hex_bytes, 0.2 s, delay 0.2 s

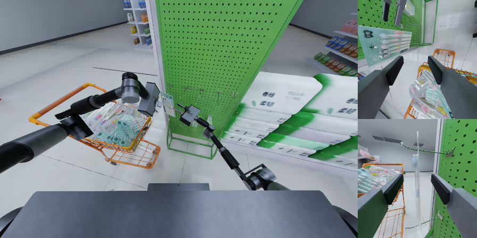R -14 520 556, -82 -18 54, 55 -1 84, 44. L -135 439 457, 12 89 44, -22 45 -86, 39. Base. Camera 1358, 0 77 64, 100 0 0

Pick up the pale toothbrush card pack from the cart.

80080080080080080076A6A77338577BC785693821800800800
